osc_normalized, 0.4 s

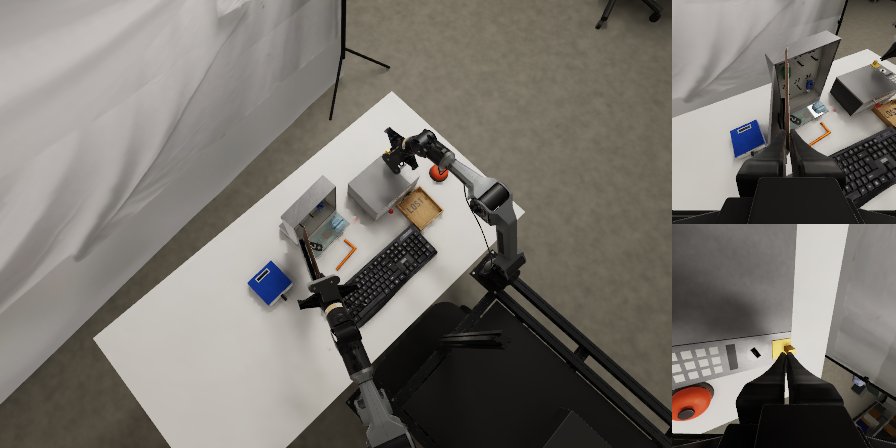R 530 -319 142, 44 -1 -90, 90 0 44, 0. L 353 171 291, 72 -26 -64, -40 -92 -7, 4. Camera 189 252 1434, 21 -19 -96, -68 -73 -1

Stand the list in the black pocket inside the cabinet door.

[0.000, 0.000, 0.000, 0.000, 0.000, 0.000, 1.00, 0.005, 0.043, -0.030, 0.001, -0.015, 0.000, 1.00]
